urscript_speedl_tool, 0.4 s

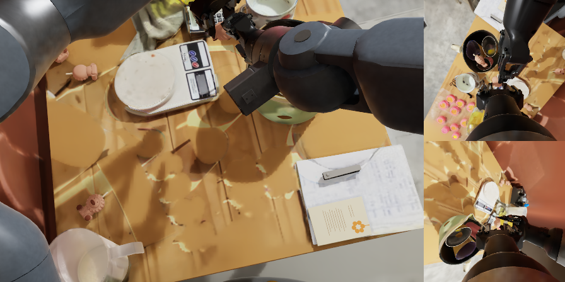R -47 641 417, -37 68 63, -46 -72 51, 45. L -71 669 453, -5 100 7, -74 1 -67, 36. Camera 856, -12 94 33, 99 13 0

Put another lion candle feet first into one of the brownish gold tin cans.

speedl(in_tool([0.000, -0.001, 0.035, 0.01, -0.01, -0.01]), a=5) # right
rq_move(167) # right
speedl(in_tool([-0.001, 0.000, -0.002, 0.00, 0.00, -0.01]), a=5) # left
rq_move(193) # left
